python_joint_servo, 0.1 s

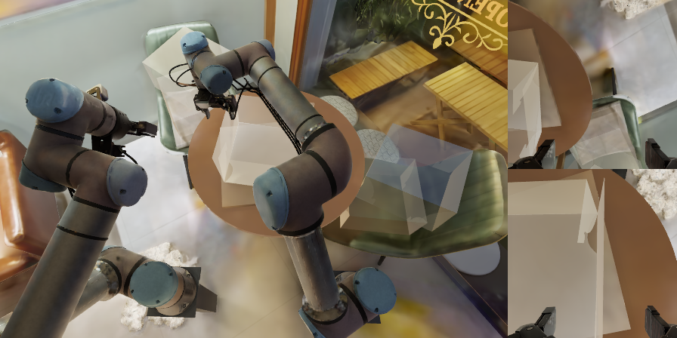R joints 121 -52 49 -83 -95 39, 577 165 251, -2 -12 -99, 14 98 -12, 88. L joints 72 -126 112 -102 -83 -14, 371 362 417, 46 -1 -89, 2 100 0, 88. Camera -84 6 1015, 50 3 -87, 3 -100 -2
right.servo_j([2.106, -0.902, 0.861, -1.452, -1.659, 0.688])
right.gripper.move(0.088)
left.servo_j([1.262, -2.204, 1.961, -1.780, -1.440, -0.249])
left.gripper.move(0.088)

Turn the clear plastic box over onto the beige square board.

right.servo_j([2.109, -0.891, 0.854, -1.451, -1.657, 0.691])
